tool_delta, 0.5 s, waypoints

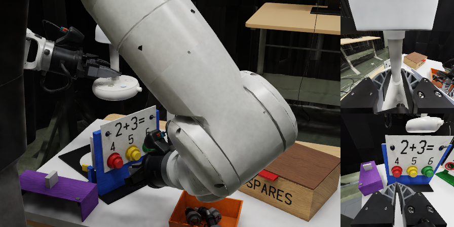R -83 516 814, -62 42 67, 73 0 68, 0. L -141 352 1015, 94 30 17, 18 0 -98, 22. Camera 611, 0 42 91, 100 0 0

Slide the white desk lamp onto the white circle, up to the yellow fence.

R499500501500500500500 L401466481512500496478
